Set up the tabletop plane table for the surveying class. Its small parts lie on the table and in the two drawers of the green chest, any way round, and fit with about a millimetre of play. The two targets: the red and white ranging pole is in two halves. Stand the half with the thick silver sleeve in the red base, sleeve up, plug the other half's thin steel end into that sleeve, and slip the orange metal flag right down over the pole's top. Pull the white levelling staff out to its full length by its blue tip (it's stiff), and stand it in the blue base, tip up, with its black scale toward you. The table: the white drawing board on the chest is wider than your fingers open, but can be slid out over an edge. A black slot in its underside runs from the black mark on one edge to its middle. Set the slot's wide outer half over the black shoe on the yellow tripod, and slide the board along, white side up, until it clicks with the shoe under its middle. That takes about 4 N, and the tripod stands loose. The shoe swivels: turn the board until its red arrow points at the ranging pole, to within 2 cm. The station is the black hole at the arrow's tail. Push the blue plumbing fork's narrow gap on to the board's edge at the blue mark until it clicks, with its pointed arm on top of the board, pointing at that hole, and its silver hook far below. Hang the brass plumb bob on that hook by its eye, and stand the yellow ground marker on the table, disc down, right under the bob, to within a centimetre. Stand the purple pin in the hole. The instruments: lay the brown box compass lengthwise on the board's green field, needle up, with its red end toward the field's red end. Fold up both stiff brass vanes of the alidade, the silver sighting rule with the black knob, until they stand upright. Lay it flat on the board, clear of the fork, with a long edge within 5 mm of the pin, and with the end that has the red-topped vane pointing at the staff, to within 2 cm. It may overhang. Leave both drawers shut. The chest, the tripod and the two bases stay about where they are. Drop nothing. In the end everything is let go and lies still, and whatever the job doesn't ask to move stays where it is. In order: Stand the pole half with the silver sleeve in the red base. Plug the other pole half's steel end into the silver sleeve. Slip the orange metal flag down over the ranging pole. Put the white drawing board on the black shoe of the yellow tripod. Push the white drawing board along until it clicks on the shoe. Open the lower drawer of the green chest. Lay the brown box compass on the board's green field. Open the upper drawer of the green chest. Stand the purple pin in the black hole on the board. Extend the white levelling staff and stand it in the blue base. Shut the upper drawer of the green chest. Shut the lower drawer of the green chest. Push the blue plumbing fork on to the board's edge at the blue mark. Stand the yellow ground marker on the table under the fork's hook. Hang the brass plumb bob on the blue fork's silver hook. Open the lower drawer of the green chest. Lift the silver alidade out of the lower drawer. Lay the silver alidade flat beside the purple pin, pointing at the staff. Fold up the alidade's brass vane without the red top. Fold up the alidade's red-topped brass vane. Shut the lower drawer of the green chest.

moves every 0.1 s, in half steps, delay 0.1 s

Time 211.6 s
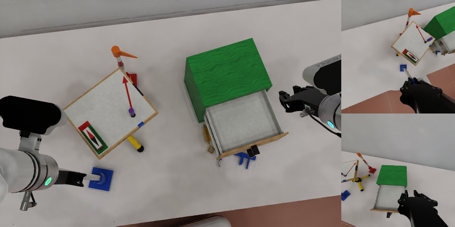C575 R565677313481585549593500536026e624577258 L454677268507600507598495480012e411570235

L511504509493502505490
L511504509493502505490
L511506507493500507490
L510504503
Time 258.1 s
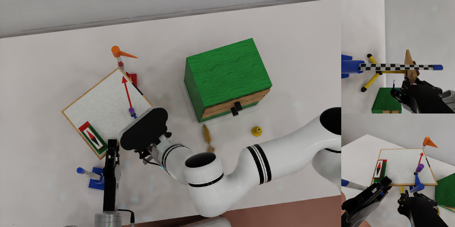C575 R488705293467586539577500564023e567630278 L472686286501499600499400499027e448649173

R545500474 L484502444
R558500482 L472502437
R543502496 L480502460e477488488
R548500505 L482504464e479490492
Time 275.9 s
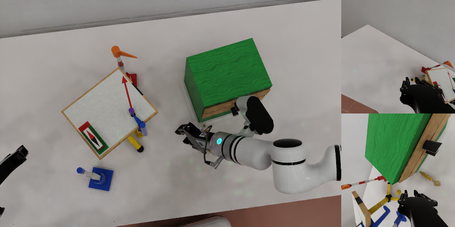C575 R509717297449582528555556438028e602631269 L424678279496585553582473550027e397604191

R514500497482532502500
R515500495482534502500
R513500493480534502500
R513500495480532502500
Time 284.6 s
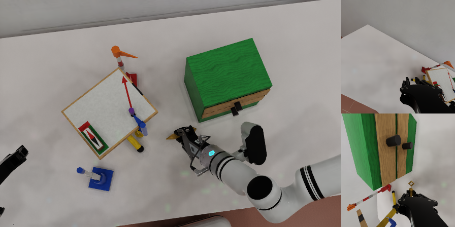C575 R506721299452573549530566431014e589634273 L424678279496585553582473550027e397604191

hold
hold
hold
R495498506511486495490
R491496507519474492490
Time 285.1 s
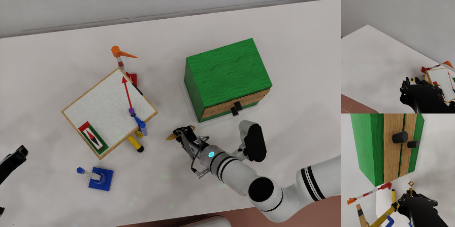C575 R505721299451572549535568435014e589634273 L424678279496585553582473550027e397604191

R489496507523472490490
R489496507523472490490
R487496505523472490490
R487496505525472491490
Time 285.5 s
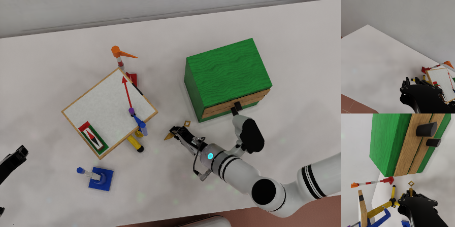C575 R503721301445568550551574456014e588633274 L424678279496585553582473550027e397604191

R489498505525472491490
R488498503523472490490
R487496505525474491490
R487496505527476491490
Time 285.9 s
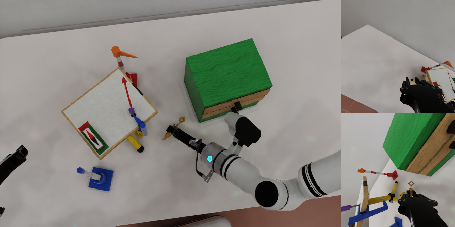C575 R501720302440562550563575481014e586632275 L424678279496585553582473550027e397604191

R486496503529478489490
R483494504529478489490
R483494504529478491490
R485494507531480491490e493514489
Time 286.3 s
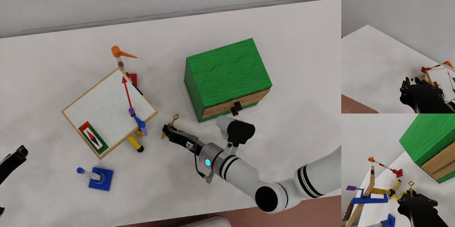C575 R499719303436556553570571508014e584634274 L424678279496585553582473550027e397604191

R483494504531480491490e493516489
R484496502529480491490
R485494505529480491490
R483492504531480491490
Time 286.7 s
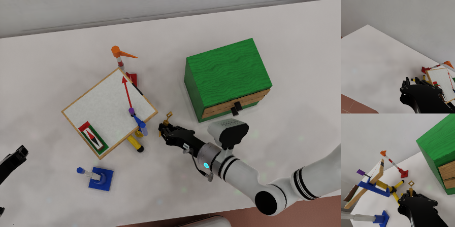C575 R496718304432549555572561534014e582636273 L424678279496585553582473550027e397604191

R483492506531480491490
R483494504529480491490
R483492504531480491490
R481492504531478491490
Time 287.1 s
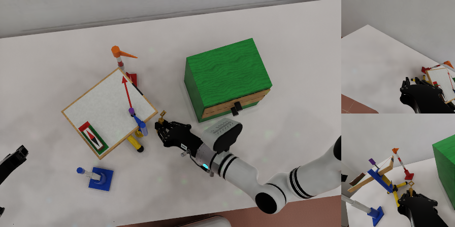C575 R493717305427542555569546556014e579637272 L424678279496585553582473550027e397604191

R481492504531478491490
R481492506531480491490
R475490507531482493490
R471488509533482493490
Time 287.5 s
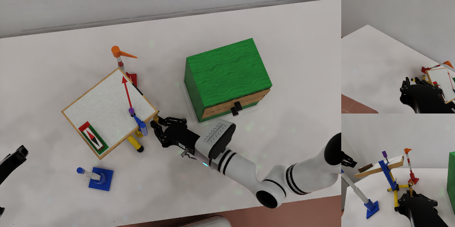C575 R490716307422535552562526574014e576638272 L424678279496585553582473550027e397604191

R479490504521488496490
R482492500514490497490
R479492504517490496490
R479490506517492496490
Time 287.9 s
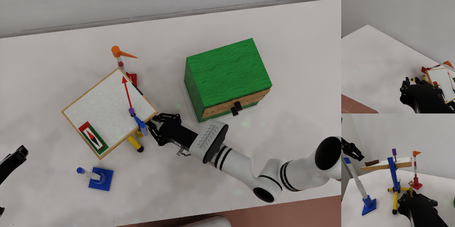C575 R486714309419531551556513582014e572640271 L424678279496585553582473550027e397604191

R482492502514492497490
R490496501508494499490
R490494501508496499490
R486494503510494497490
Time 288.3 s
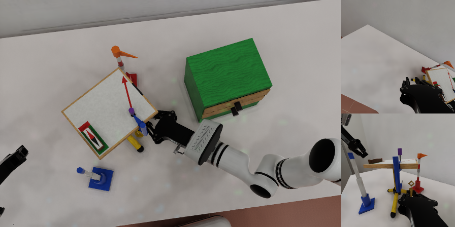C575 R484713309418529550553505585014e570640270 L424678279496585553582473550027e397604191

R484494502512492497490
R488496503508494499490
R494498499
R496498498
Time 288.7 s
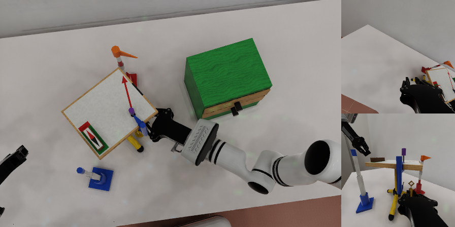C575 R482713310417527548550500587014e569640270 L424678279496585553582473550027e397604191

R498498498
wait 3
R494498495
R492498495
R489498493500502502490
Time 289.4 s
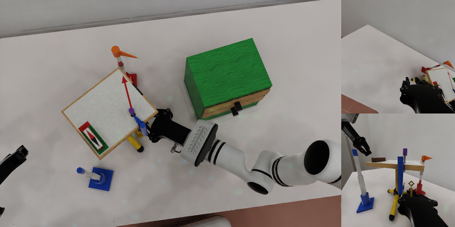C575 R481712309416527548550500587014e569640270 L424678279496585553582473550027e397604191

R487498493
R489500491
R491500493500502502490
R487500491
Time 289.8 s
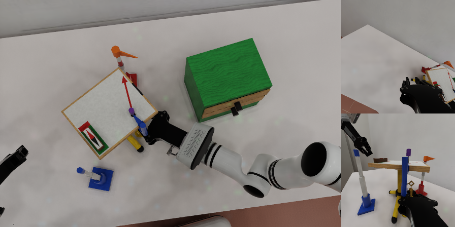C575 R479712308417526549550500586014e568641269 L424678279496585553582473550027e397604191

R489498493
R492498495
R493498491502502502490
R497500490e509510489
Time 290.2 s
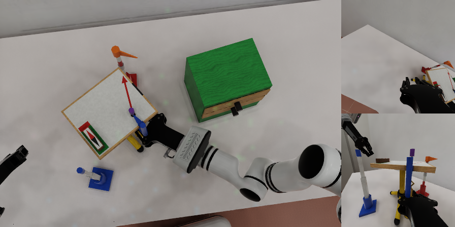C575 R477712306417525549551499586014e567642268 L424678279496585553582473550027e397604191

R503502490
R509506493
R509504495
R507502493
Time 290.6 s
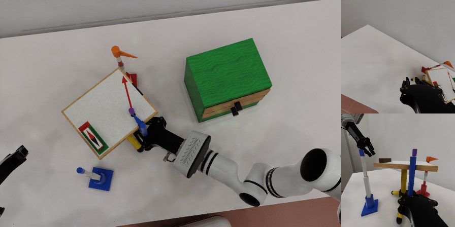C575 R477712305417524550551499586014e568643266 L424678279496585553582473550027e397604191

R507504493
R507506493
R507506493
R505504494
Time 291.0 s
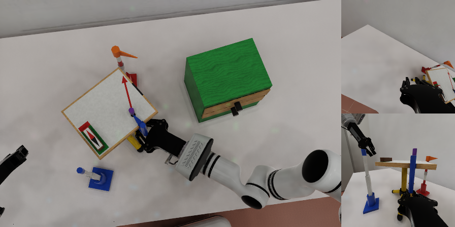C575 R479713303417524550551499586014e569644266 L424678279496585553582473550027e397604191

R505504494
R502502498
Re510502499
Re510502499
